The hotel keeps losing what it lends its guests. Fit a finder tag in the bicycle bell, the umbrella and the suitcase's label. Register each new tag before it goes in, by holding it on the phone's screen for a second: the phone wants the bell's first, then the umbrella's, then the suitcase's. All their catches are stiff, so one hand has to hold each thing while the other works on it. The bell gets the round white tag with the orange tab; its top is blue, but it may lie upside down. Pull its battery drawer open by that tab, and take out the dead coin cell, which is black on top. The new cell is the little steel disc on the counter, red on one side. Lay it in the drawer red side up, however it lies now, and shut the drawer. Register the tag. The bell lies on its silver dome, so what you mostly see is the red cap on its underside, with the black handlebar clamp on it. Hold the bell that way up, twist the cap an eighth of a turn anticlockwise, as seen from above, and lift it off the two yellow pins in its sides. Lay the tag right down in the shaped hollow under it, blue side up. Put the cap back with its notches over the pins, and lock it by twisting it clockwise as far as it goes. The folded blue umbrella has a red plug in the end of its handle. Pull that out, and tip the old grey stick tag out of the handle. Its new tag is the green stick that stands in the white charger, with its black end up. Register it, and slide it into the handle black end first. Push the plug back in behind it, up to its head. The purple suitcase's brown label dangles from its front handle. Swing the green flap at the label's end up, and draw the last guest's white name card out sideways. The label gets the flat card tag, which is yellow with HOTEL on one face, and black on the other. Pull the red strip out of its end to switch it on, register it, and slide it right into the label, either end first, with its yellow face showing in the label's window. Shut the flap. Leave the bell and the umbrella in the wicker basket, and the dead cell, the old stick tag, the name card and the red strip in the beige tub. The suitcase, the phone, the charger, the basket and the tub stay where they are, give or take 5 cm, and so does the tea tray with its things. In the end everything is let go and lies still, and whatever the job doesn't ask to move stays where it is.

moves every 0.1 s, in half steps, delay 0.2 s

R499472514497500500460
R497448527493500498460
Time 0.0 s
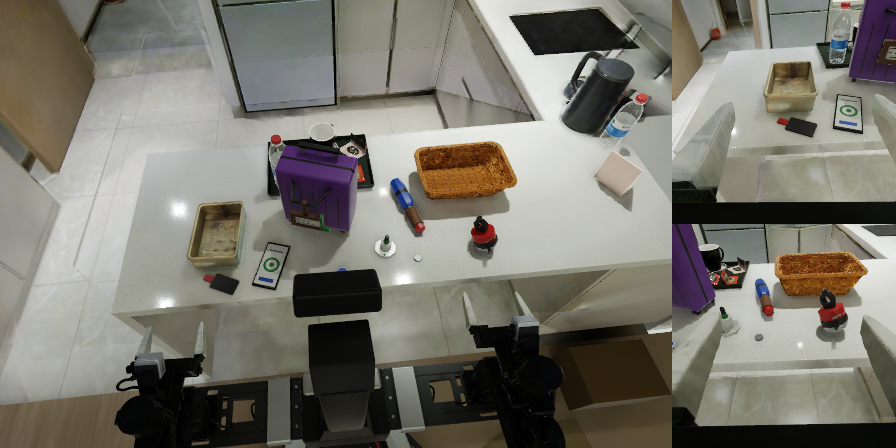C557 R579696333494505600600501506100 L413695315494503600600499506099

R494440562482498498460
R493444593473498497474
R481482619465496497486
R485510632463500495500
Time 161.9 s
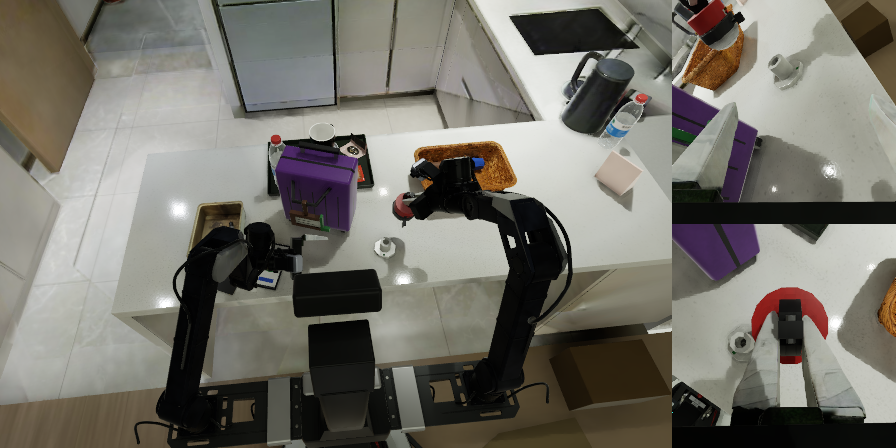C557 R547710410458569560581498559014 L486730376597520514499562421095

R612470620501566507490 L440478541560502494500
R610476619501566507490 L437476549558500496500
R609478617503566506490 L437478552560500497500
R587496596504550504490 L444482554551500500500
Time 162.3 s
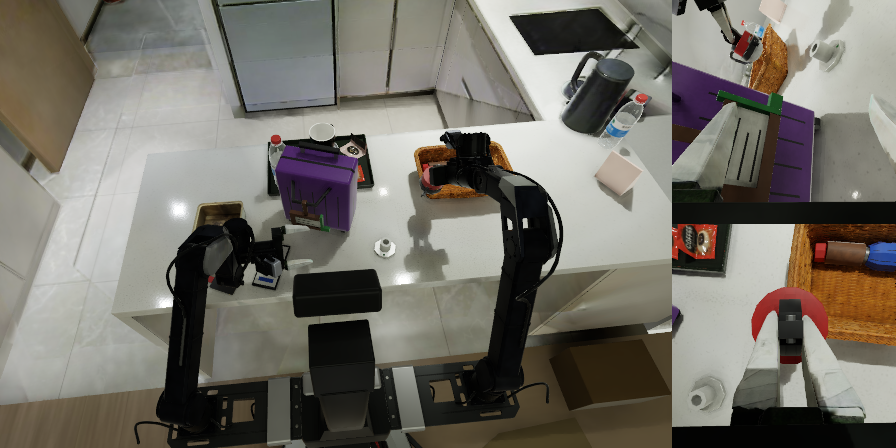C557 R568707431486570570599505515014 L474725383598508518501589454095

R566510575506536503490 L453488553542500502500
R535548541504520502490 L467490544531500502500
R515576519504508499490 L476492536520500501500
R505590506 L485496525514500501500
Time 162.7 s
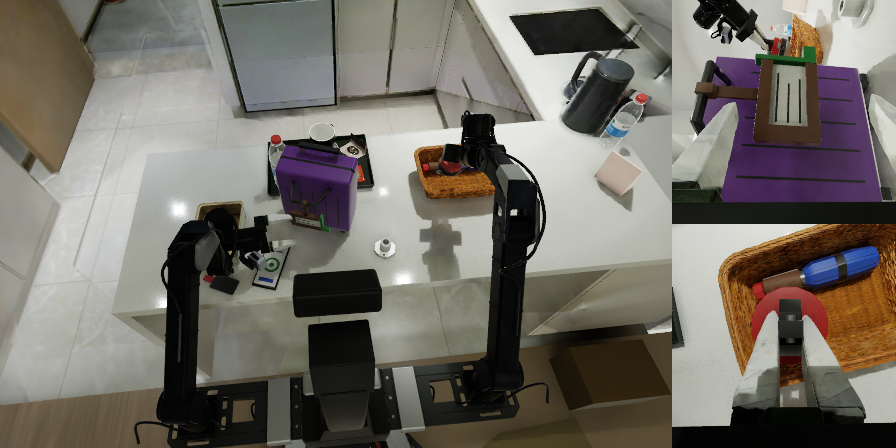C557 R583710447506570571598509483014 L464721392598502519501599487095

R506596500 L489496518511500501500
R504568502 L492498512508502500500
R506540503 L492498510506502500500
R505510509506502497490 L495500507
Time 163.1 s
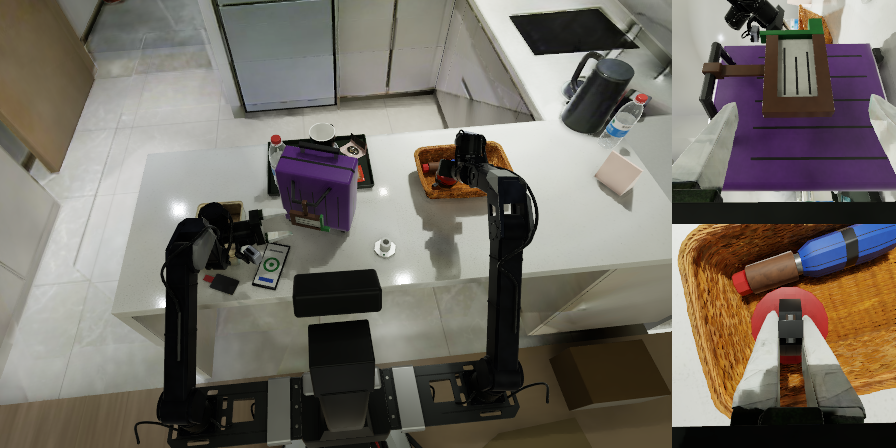C557 R584728448507571570598509481014 L461720397598501519500600497095

R506512503 L497500506503500500500
R503512500
R503508500
R504508499
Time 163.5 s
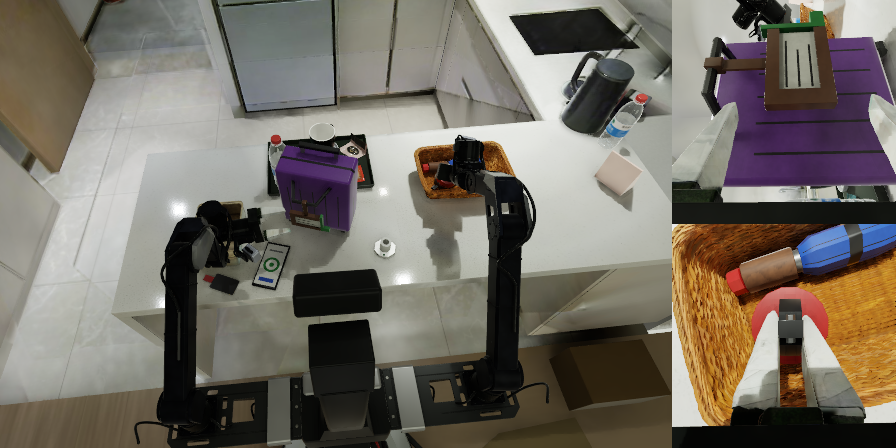C557 R584730449507569572598510481014 L460720398598500519500600499095

R504508499
R504508499
R504508499
R503508500
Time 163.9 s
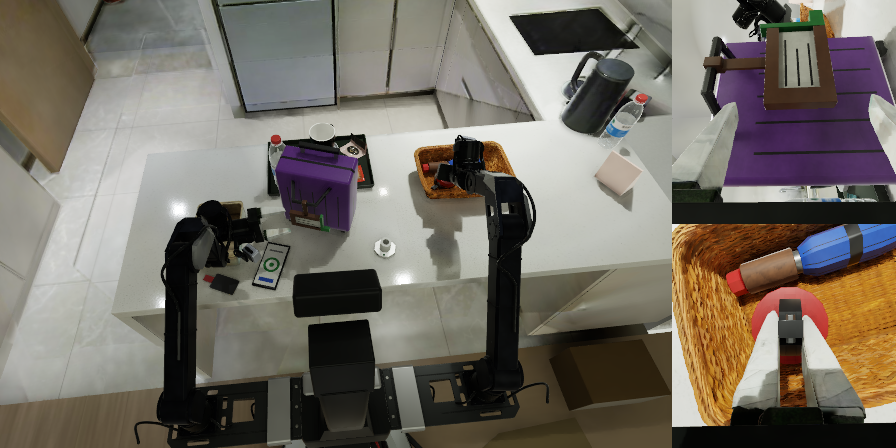C557 R584730449507568573598510481014 L460720398598500519500600499095

R503504500
R503504500
R501504499
R501504499
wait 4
R500502500500500500527
R500502500500500500527
R497502500499498501520
R497496500501498501505
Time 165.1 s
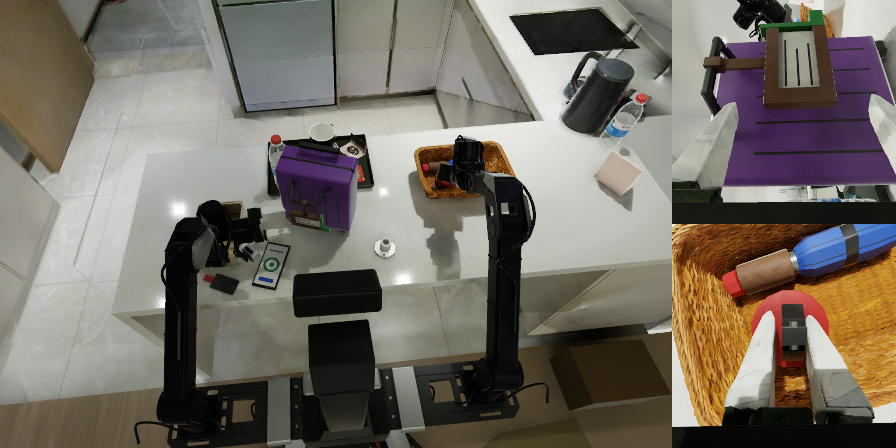C557 R585731449509568572598509480028 L460720398598500519500600499095

R499496501
R500496500
hold
hold
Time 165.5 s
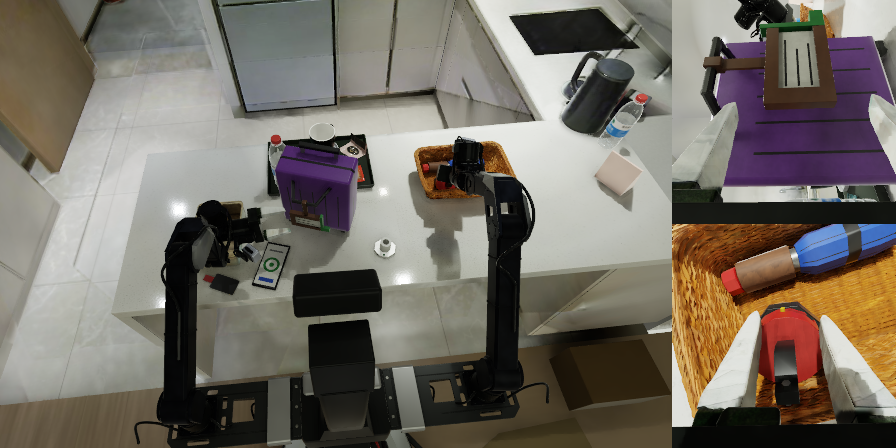C557 R585732449508569572598509480040 L460720398598500519500600499095

hold
R496470493
R495438486
R492408483
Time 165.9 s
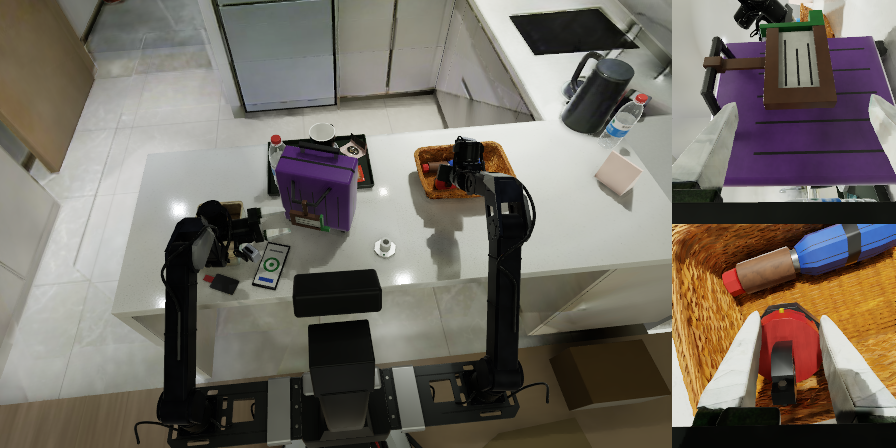C557 R585731449508569572598509481040 L460720398598500519500600499095

R491396481
R472418472506490503500
R449446462505480506500
R414486441502464511500
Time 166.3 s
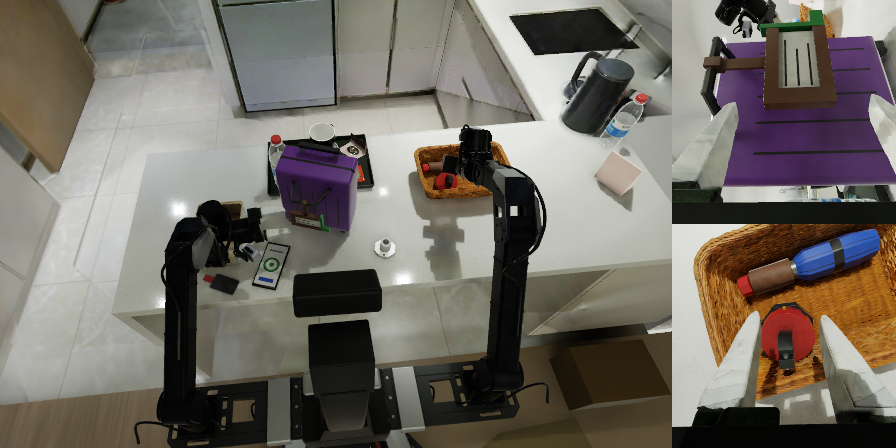C557 R584715445507568573598510481040 L460720398598500519500600499095

R389510425503454516500
R377522415503450519500
R377520412503448519500
R377518412505448517500
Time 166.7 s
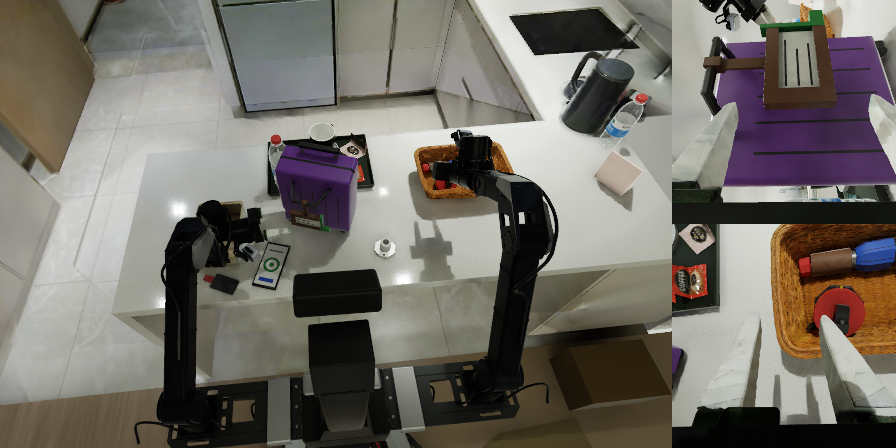C557 R567711434481564575598519508040 L460720398598500519500600499095

R377516415505450517500
R375518413503448519500
R377522412503448519500
R378520413506448519500
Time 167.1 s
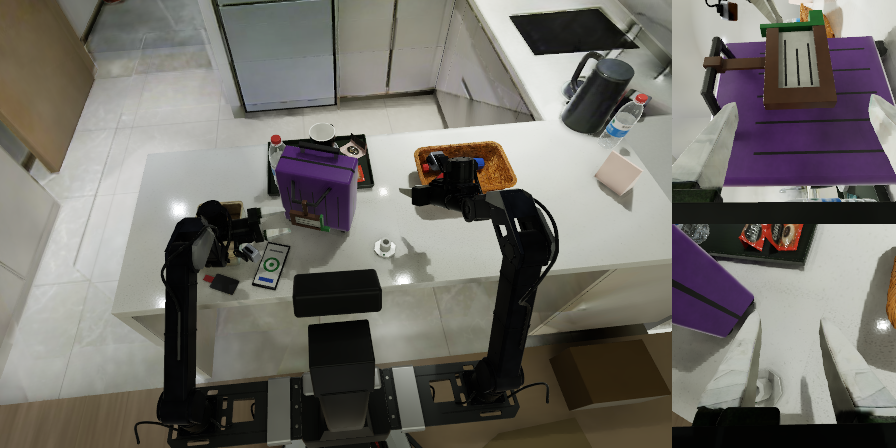C557 R543714417447556564585530544040 L460720398598500519500600499095

R375518413506448519500
R377520412505448517500
R377520412505448517500
R396516427505456514500
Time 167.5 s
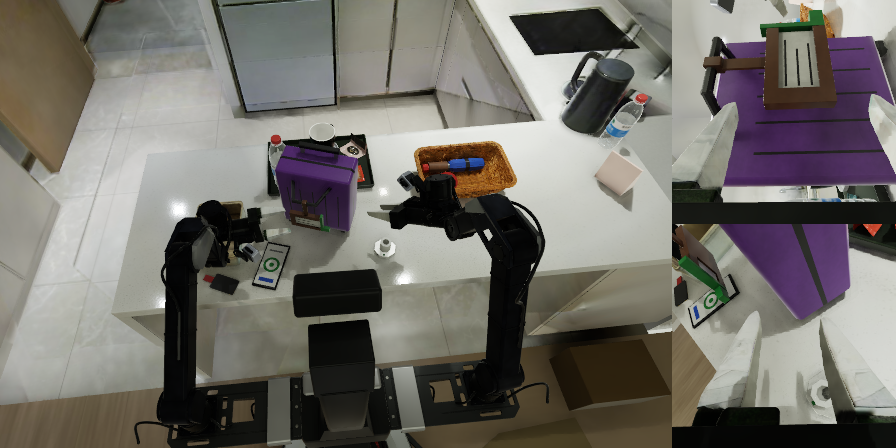C557 R519716401421544542558537572040 L460720398598500519500600499095

R411512440505462512500
R440506460504474510500
R459504475503484506500
R475502487503492503500
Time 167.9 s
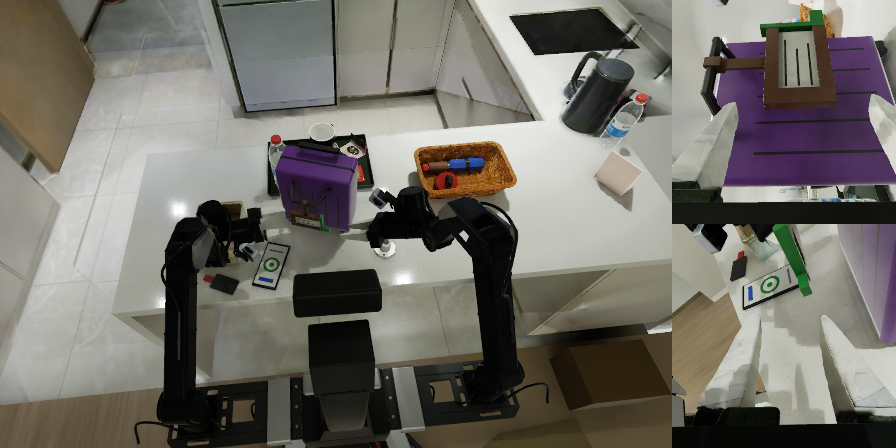C557 R500718387408535518531539587040 L460720398598500519500600499095

R482498492503494503500
R489498494
R493500498
R493500498
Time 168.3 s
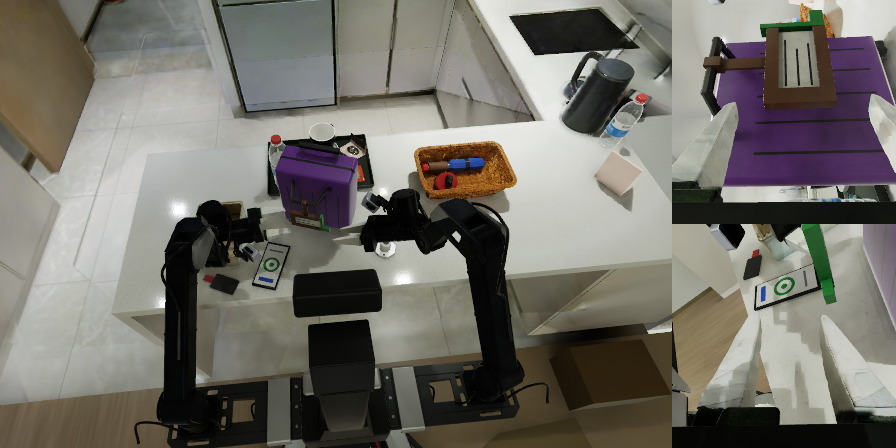C557 R496719385406532513526539589040 L460720398598500519500600499095

R494500497
R496498498
R496498498
hold
hold
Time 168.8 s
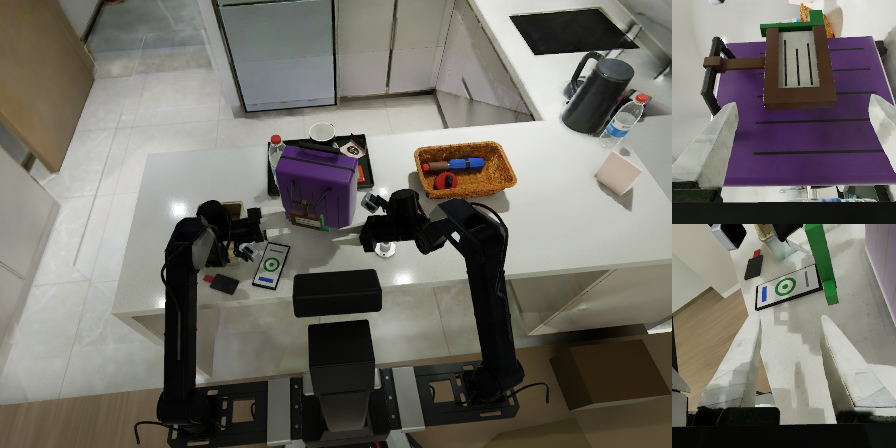C557 R496719384406532513525539589040 L460720398598500519500600499095

hold
hold
L528500504501502499500
L556498511
L563500507
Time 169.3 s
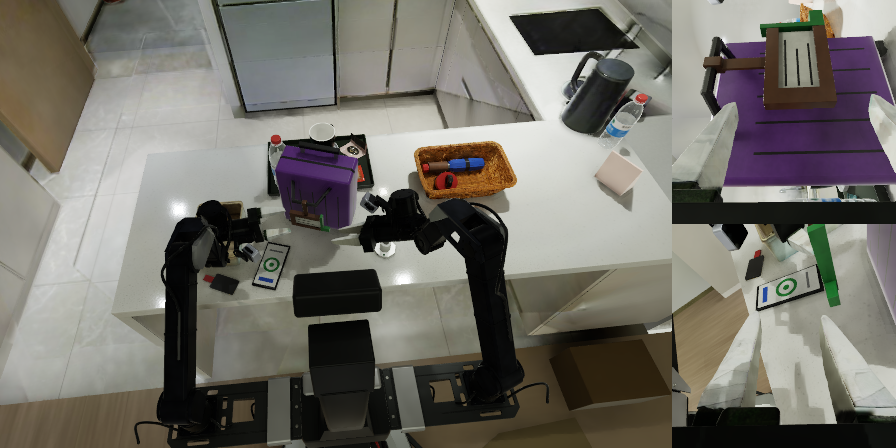C557 R495719384406532512525538589040 L460720399598500519500600499095

L556498503
L532500503
L518502502
L508502500
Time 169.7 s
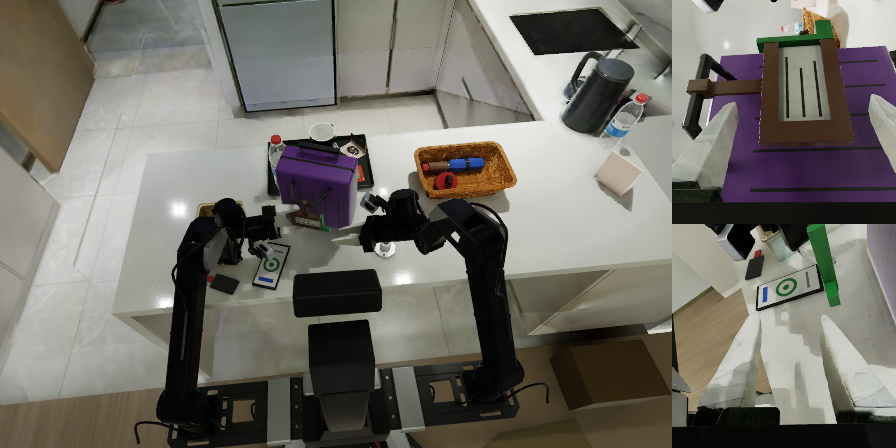C557 R495719384406532512525538589040 L470720400599499517500600501095

L504502502
L506500500
L504500499
L504500499
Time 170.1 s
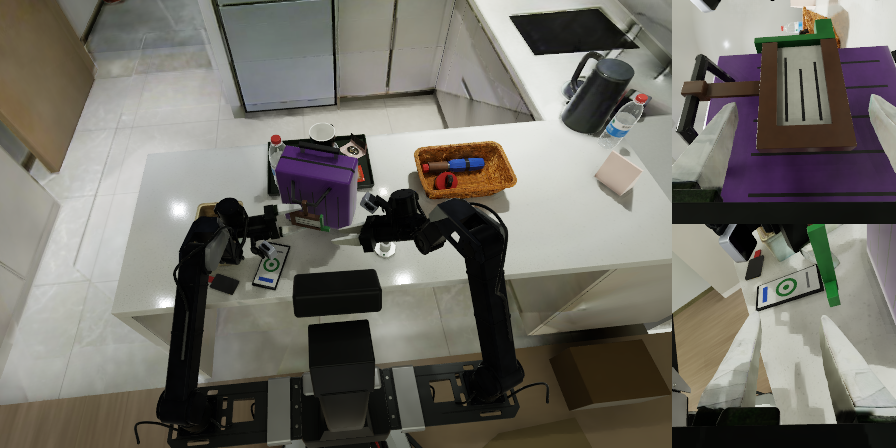C557 R495719384406532512525538589040 L471720400598499518500600501095

L504500499
hold
hold
hold
L500500500500500500460
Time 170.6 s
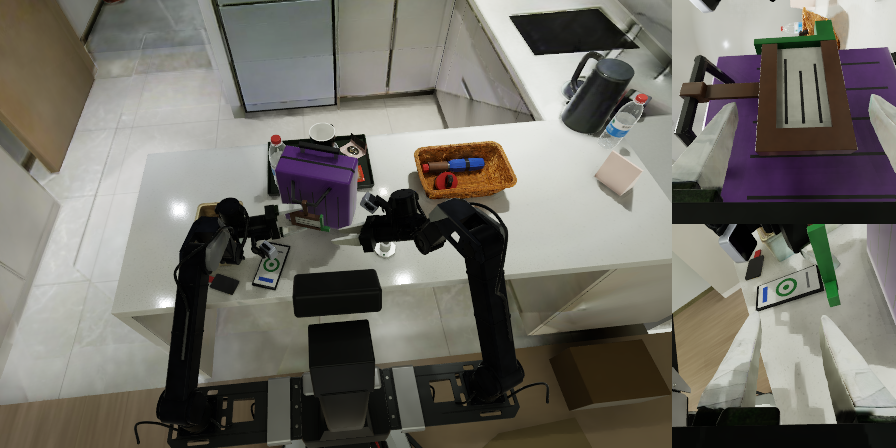C557 R495719384406532512525538589040 L471720400598499517500600501095

L500500500500500500460
L500500500500500500460
L500500500500500500460
L500500500500500500460
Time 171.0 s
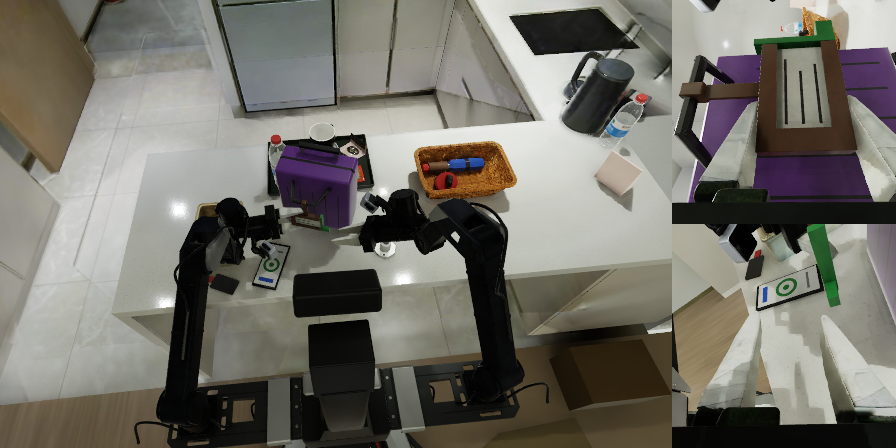C557 R495719384406532512525538589040 L471720400598499517500600501059

L500500500500500500460
L500500500500500500460
hold
hold
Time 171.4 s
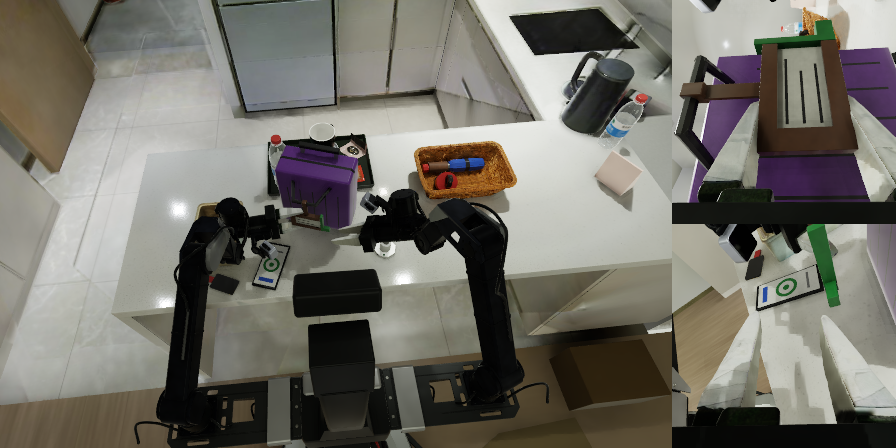C557 R495719384406532512525538589040 L471720400598499517500600501058

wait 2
L499500490489500499490
L499498482475500499490
L500500476466498498490
L500500476466498498490
L501500477467498500490
L501498477467496500490
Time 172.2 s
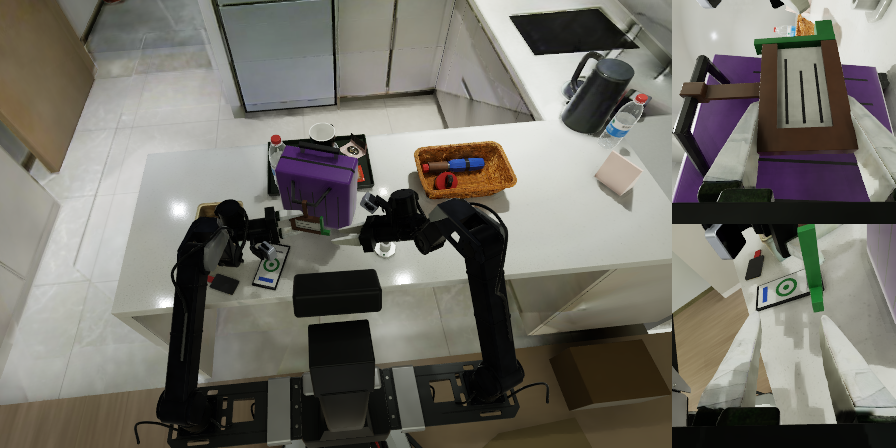C557 R495719384406532512525538589040 L471720397599501517502599483058

L501498480472496499490
L499498484477496499490
L499498490484498501490
L499500493490498501490
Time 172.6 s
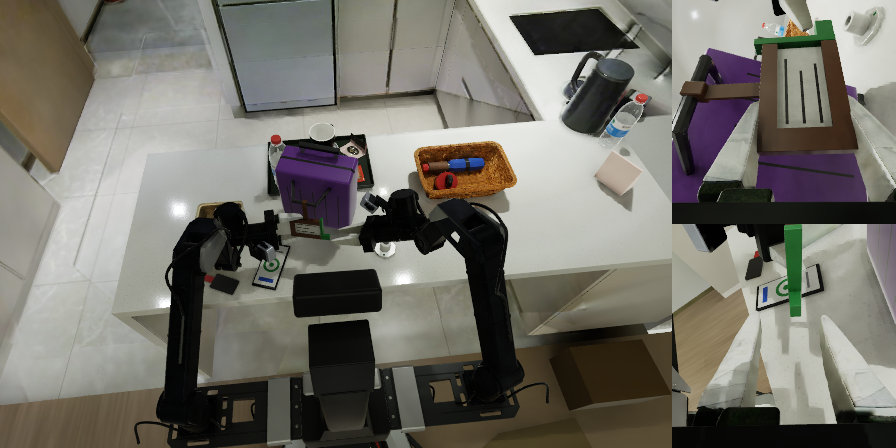C557 R495719384406532512525538589040 L472720393598504518503593464058

hold
hold
hold
hold
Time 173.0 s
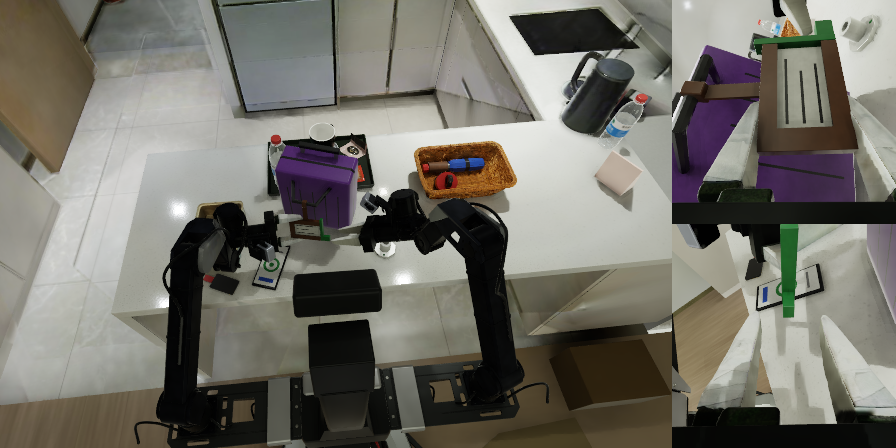C557 R495719384406532512525538589040 L471719392598505519503591459058

R483510502497500500494
R464518502497500500494
R463520501
R469514501
R481506503
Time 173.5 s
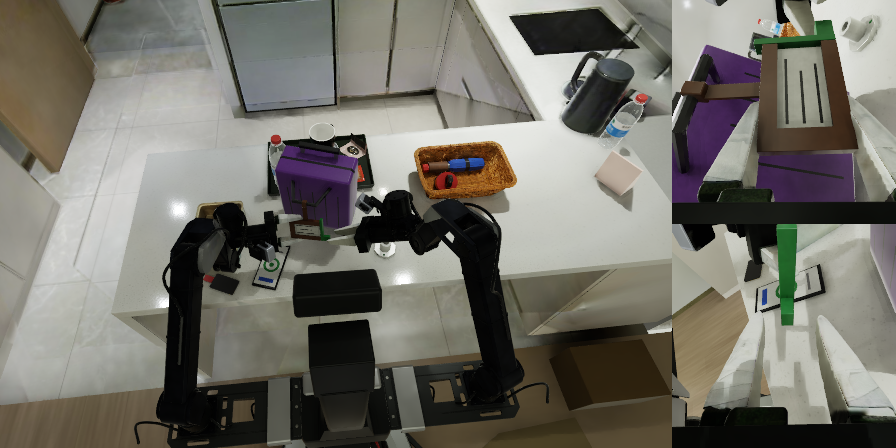C557 R491721384406532512525539589035 L471719392598505519503591459058

R487500504
R494500503
hold
hold
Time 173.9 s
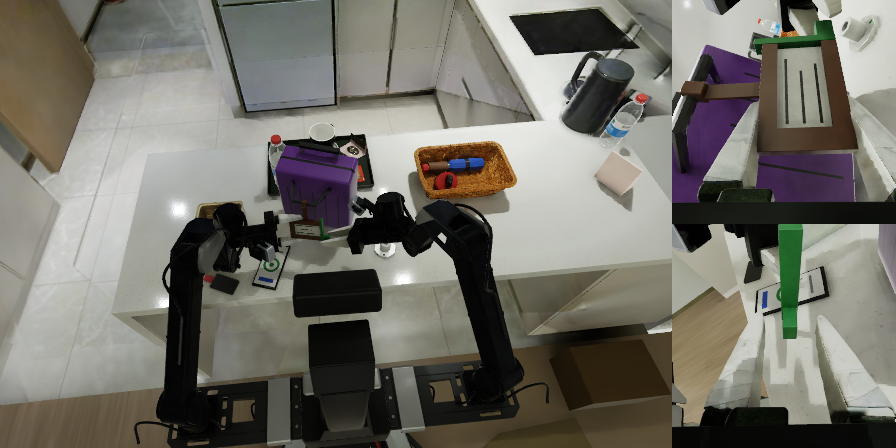C557 R488722385406532511524539589035 L471719392598505519503591459058

hold
R501500501499500499466
R501500501500500500466
R501500501500500500481
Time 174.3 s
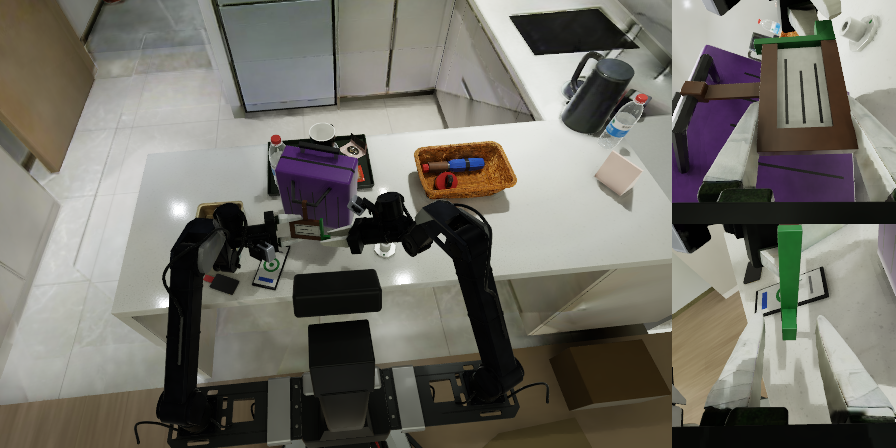C557 R488722385406532512524539589028 L471719392598505519503591459058

R501500501500500500490
R501500501500500500490
R501500501500500500490
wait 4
R520488501
R541476501
R549460507
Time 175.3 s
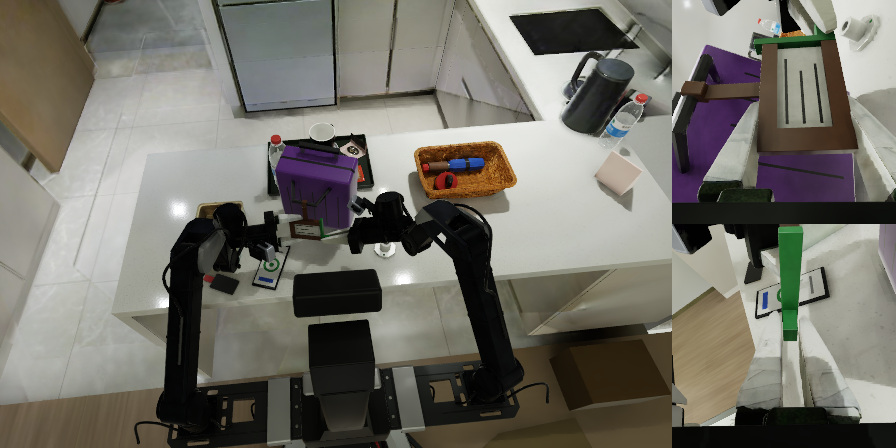C557 R488722385406532511524540589011 L471719392598505519503591459058

R549446515
R537438523
R527432527
R512424535505502506491
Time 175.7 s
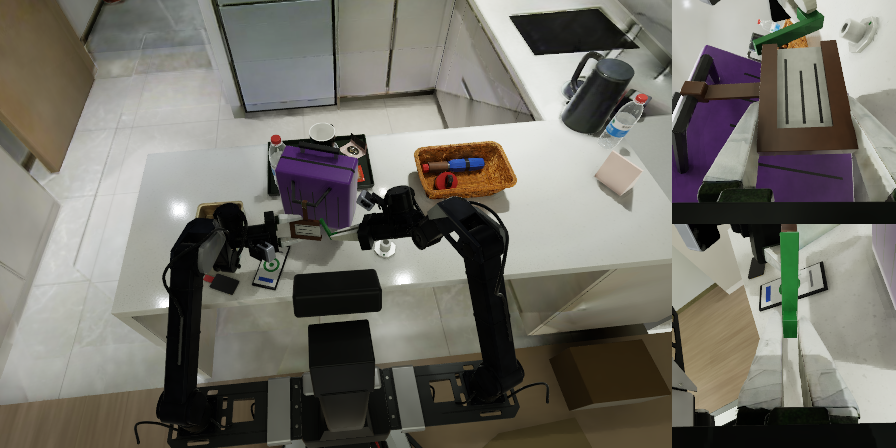C557 R494717385407534509524541588010 L472719392598505519503591458058

R502414541508502506491
R482412546512502508491
R466410549517502509491
R464422541517502509490 L506500497
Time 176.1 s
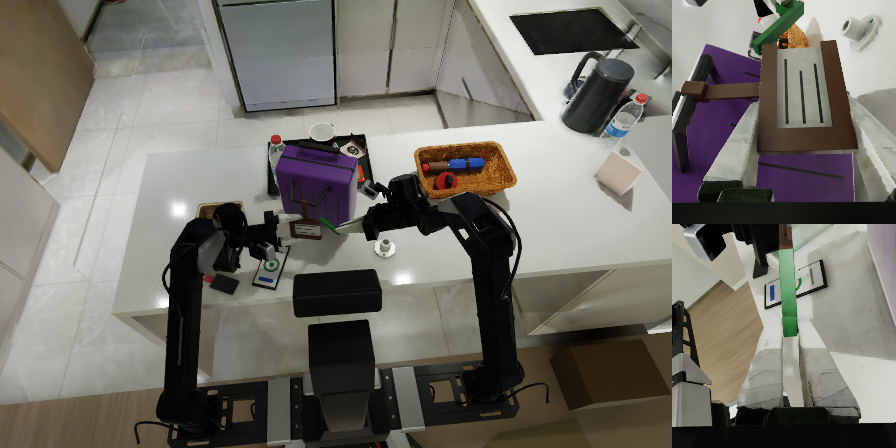C557 R497712387407537507525546585011 L471719392598506520503591458058

R463444525514500506491 L510498496
R474470513507500502491 L512498495
R480480505 L512498495
R486486502 L510498496
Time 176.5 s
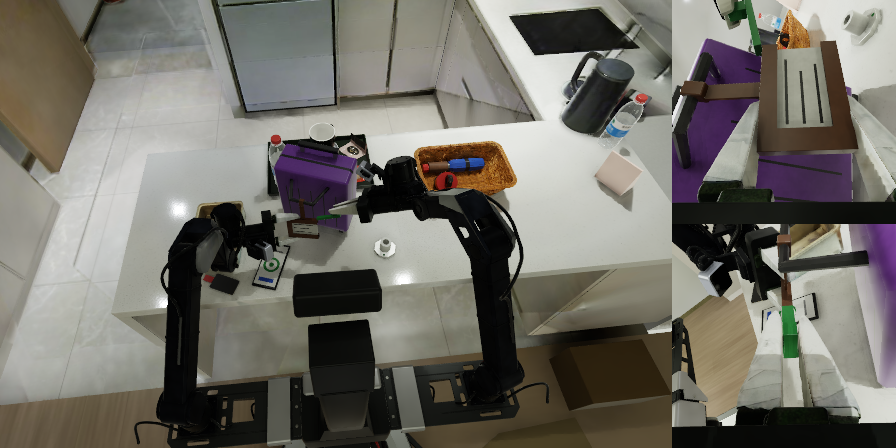C557 R493701394406534511525541588010 L470719393598506521504591458058

R489488499 L510500496
R489490499 L510498496
R490490498 L510498496
R490490498 L510498496
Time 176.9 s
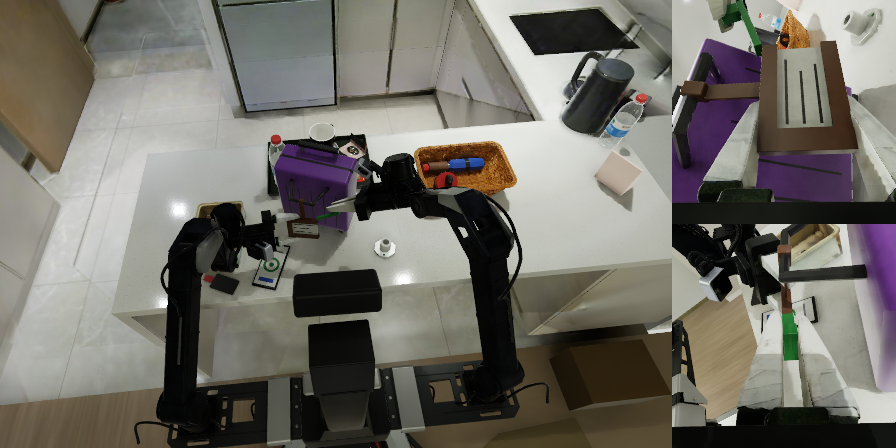C557 R492700395407534511525541588010 L470719393598506521504591458058

R490490498 L510498496
R490492498 L510498496
R490492498 L510498496
R492494497 L510498496
R492494497 L510498496
R492496497 L510498496
R494496497 L510498496
R494494497 L510498496
R494496497 L510498496
R494498497 L510498496
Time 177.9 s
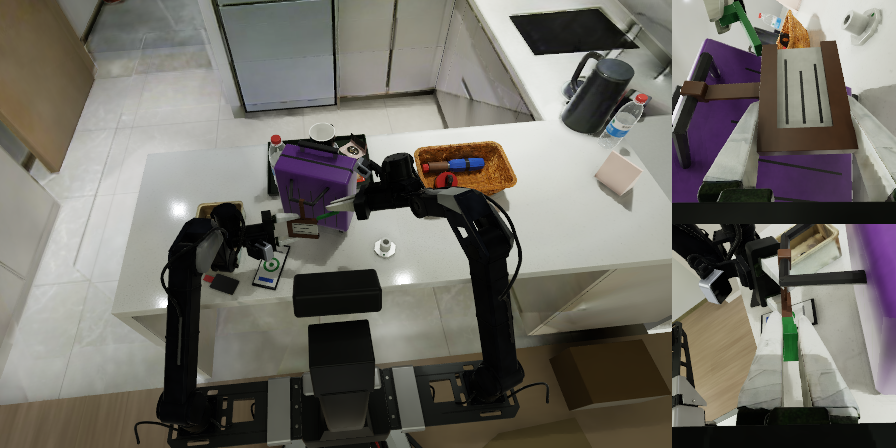C557 R491700395407534512525541588010 L470719393598506521504591458058

R496498496 L510498496
R497498497 L510498496
R497500497 L510498496
R497500497 L510498496
R499502496 L510498496
R499500496 L510498496
L510498496
L510498496
L510498496
L510498496
L510498496
R500502497499498501523 L504500499
R500502497499500501523 L497500503503504500490
R503502500500500500517
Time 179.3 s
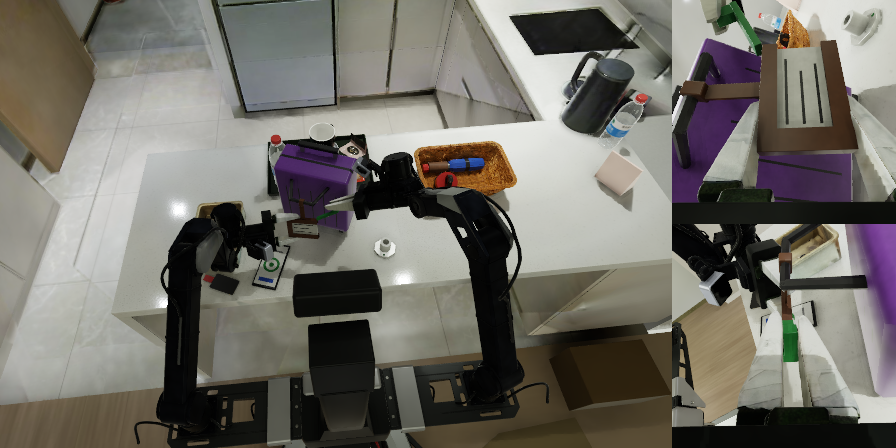C557 R491699395406533512525540588012 L470719393598506521504591458058

R514506512
R512506513
R511506512
R508504509
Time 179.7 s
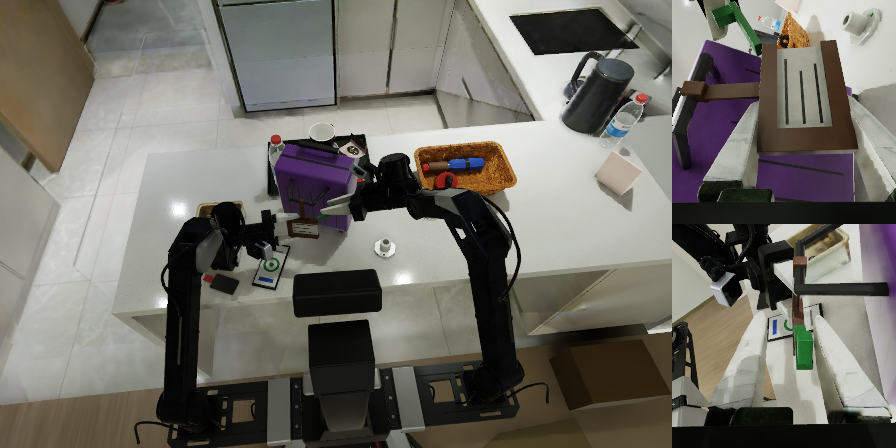C557 R489698393406532509522540589032 L470719393598506520503591459058

R504502504
hold
hold
hold
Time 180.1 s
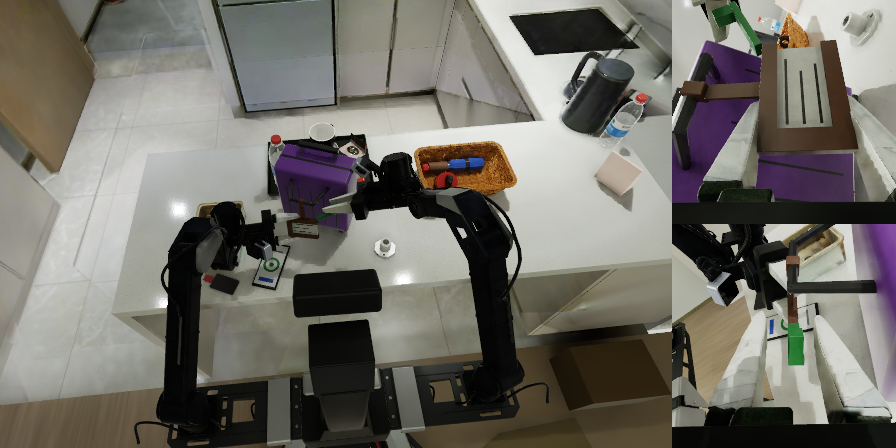C557 R490698394406532511524540589032 L470719393598506519503591459058

R505530490
R507558478501502501500
R499582469
R486592467497500500500
R479568473
R474544480
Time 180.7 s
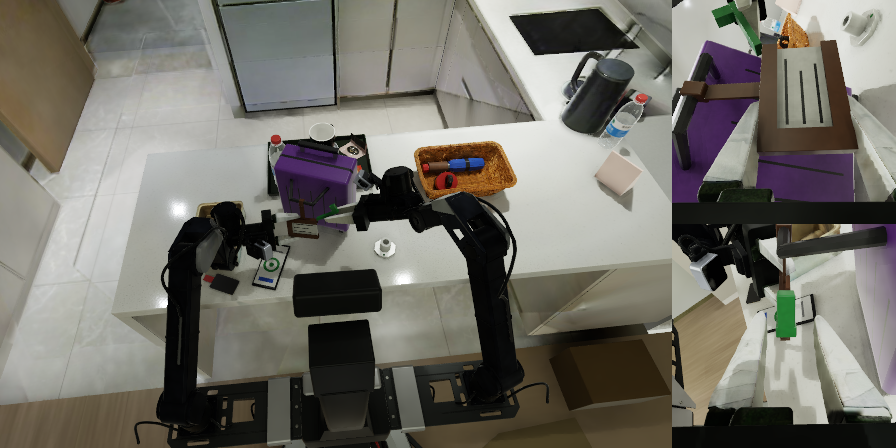C557 R491708392406531513525538589032 L470719393598506519503591459058

R481518491
R485508492
R492504494
R495502494
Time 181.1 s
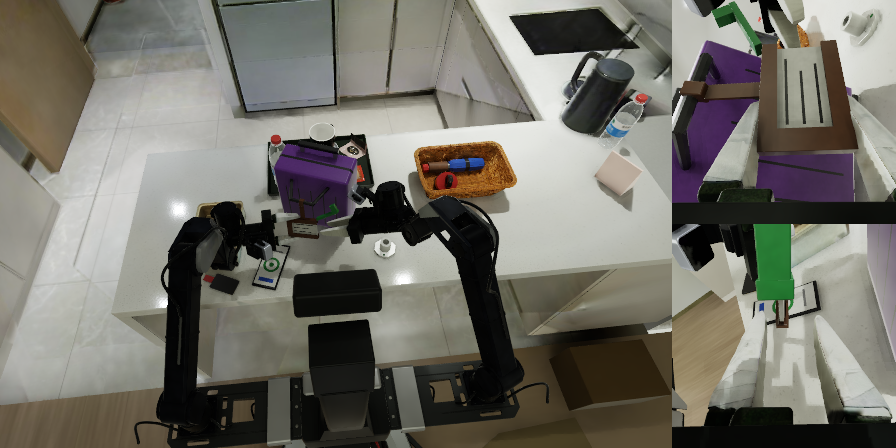C557 R487717390406531512525539589032 L470719393598506519503591459058

R495502494
R495502494
R496500496
R497500497
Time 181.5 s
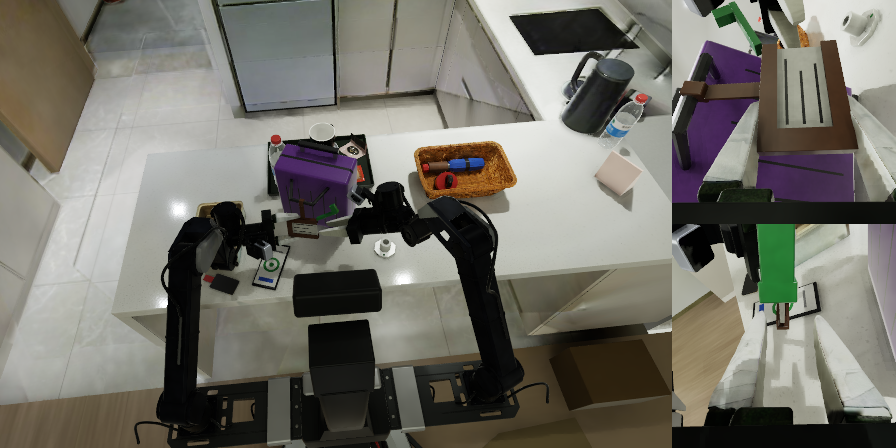C557 R487717389406531512525539589032 L470719393598506519503591459058

R499500499
hold
R483498499
R467496500497498503500
R466496501
R476498503
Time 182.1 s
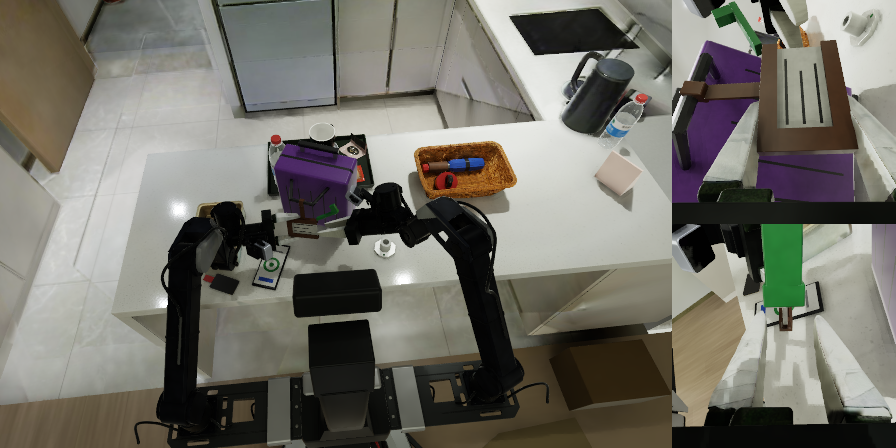C557 R485717389406531512524540588032 L470719393598506519503591459058

R486500505
R490500504
R494498503
R497496503
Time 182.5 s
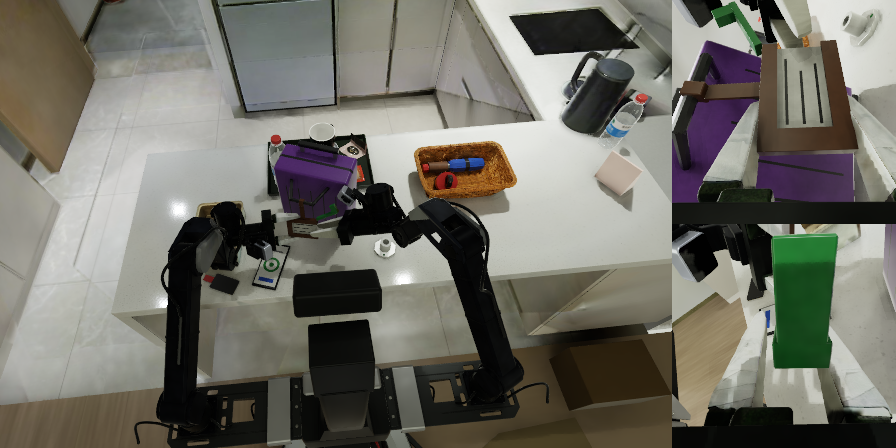C557 R481718389405531511523541588032 L470719393598506519503591459058

R498496504
R498496504
R498496504
R500496503
hold
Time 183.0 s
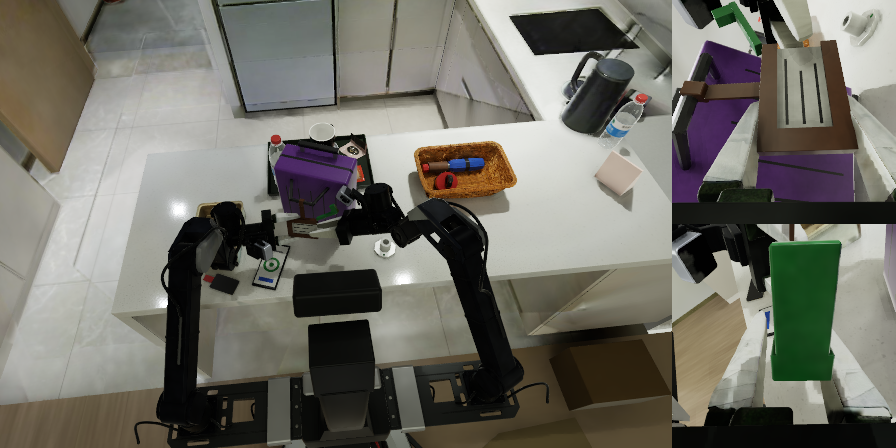C557 R480718389405530511523541588032 L470719393598506519503591459058

hold
R500500500500500500468
R500500500500500500468
R500500500500500500483
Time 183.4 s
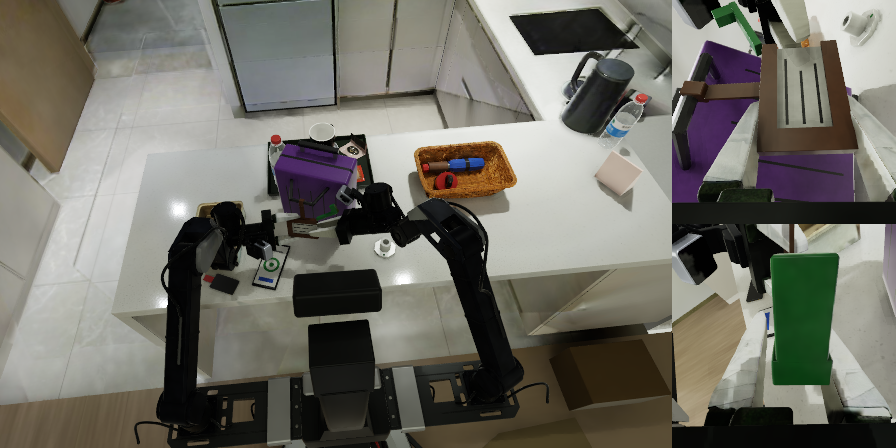C557 R480717389405530511523541588025 L470719393598506519503591459058

hold
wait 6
R521496497
R543492494503498500498
R564490488
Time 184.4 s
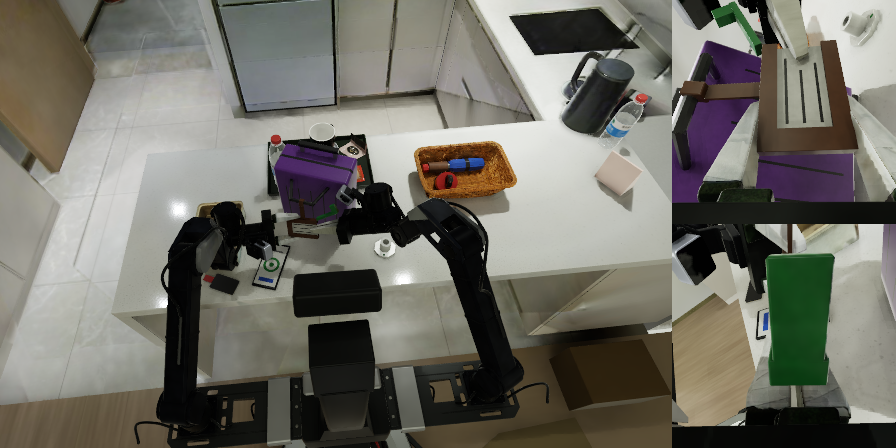C557 R480717389405530511523540588003 L470719393598506519503591459058

R576490485
R577490484
R577492484
R557494489
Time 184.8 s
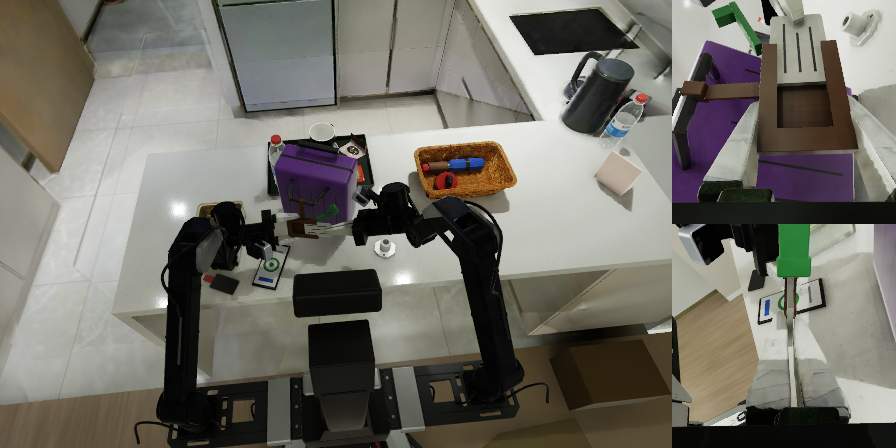C557 R492716387405530510522539589003 L470719393598506519503591459058

R540496491
R523500495
R516502497
R511504501
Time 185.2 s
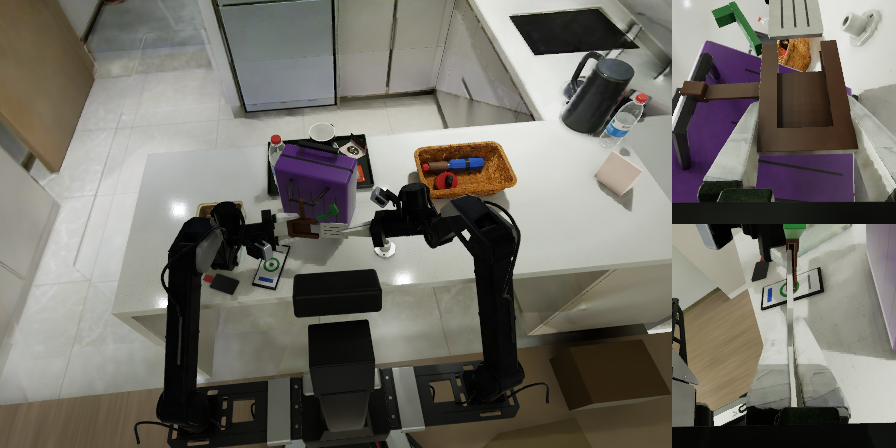C557 R501714385405530510522539589003 L470719393598506519503591459058

R507502502
R506502500
R504502502
R504502502
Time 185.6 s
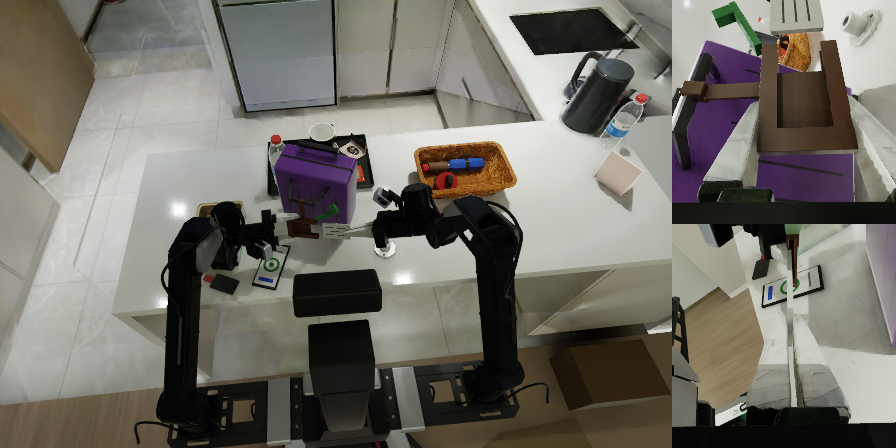C557 R502714384405530510522540589003 L470719393598506519503591459058

R504502502
R504502502
hold
hold
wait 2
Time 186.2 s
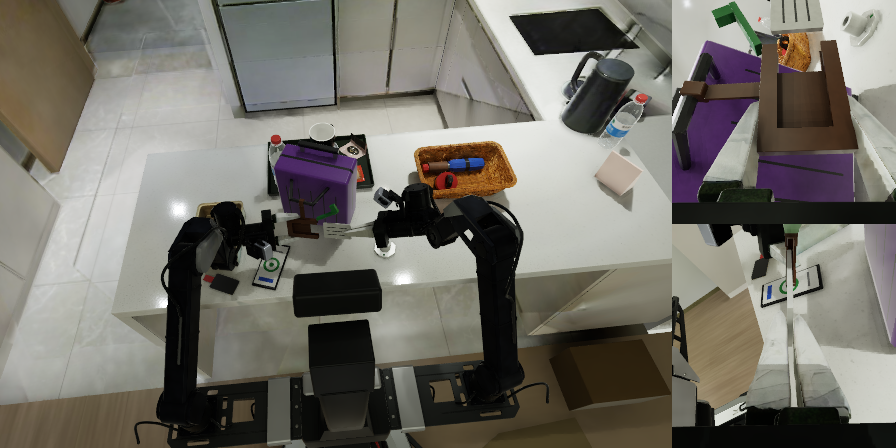C557 R503714384405530510522540589004 L470719393598506519503591459058

L500502508513502499490
L498504518525502501490
L499504523531504502490
L499502523531504502490
L497502524531504502490
L499500523531502502490
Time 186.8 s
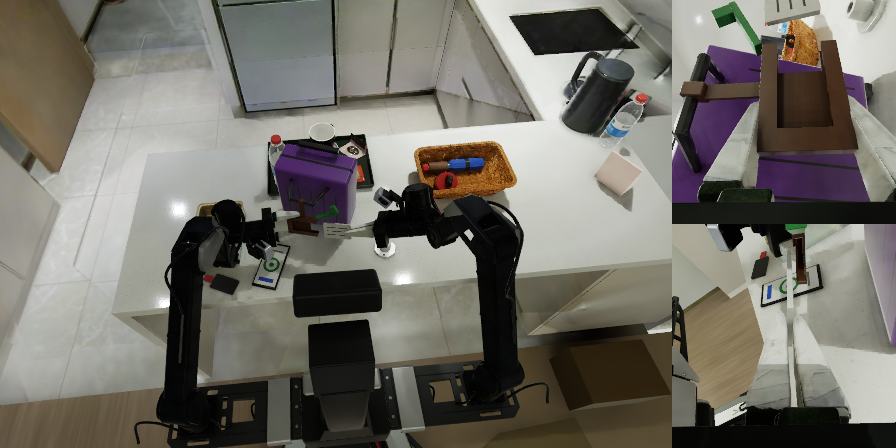C557 R503714384405530510522540589004 L469720396598504519501597475058

L499500520527502500490
L499500517521502500490
L499498511514500501490
L498500507508500500490
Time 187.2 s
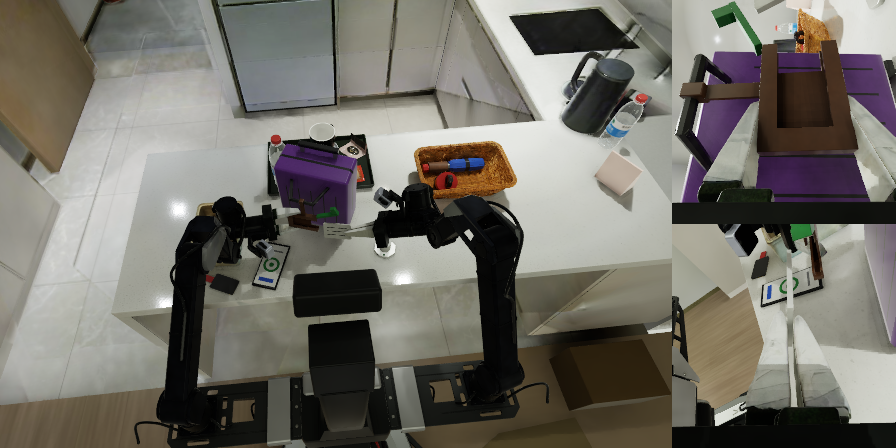C557 R503714384405530510522540589004 L469720400599501517500600494058

L498500504
hold
hold
hold
